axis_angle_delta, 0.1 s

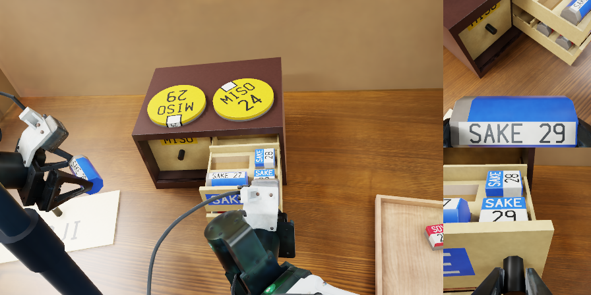R 269 -116 139, 94 2 -34, 2 -100 1, 14. L 244 201 245, 54 -51 -67, -68 -73 1, 76. Camera -116 -201 700, 66 24 -71, 18 -97 -16

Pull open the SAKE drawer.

right position: -1.3 -0.3 -0.2; rotation: 0.69 -0.37 -0.62 1.4; gripper: 0.0
left position: 0.0 0.0 0.0; rotation: -0.47 0.87 -0.16 0.1; gripper: 3.5
